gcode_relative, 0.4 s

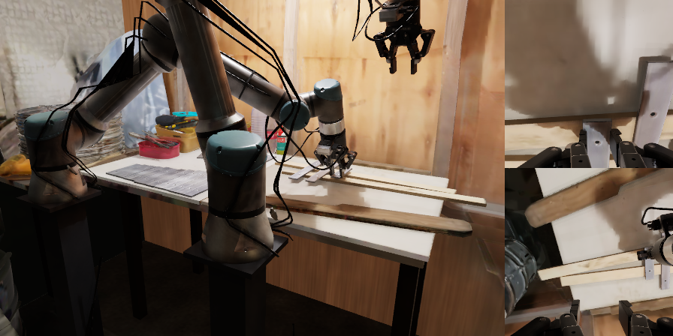R 437 -533 365, 34 -8 -94, 22 97 0, 46. L 545 -352 32, 42 -2 -91, 5 100 0, 28. Camera -571 -664 385, 83 47 -29, 49 -87 0

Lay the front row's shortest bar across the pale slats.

T1 G91 G1 X0.0 Y0.0 Z0.0 A0.0 B0.0 C0.0 S45.8
T2 G91 G1 X0.0 Y0.0 Z0.5 A-0.1 B-0.2 C0.0 S45.8
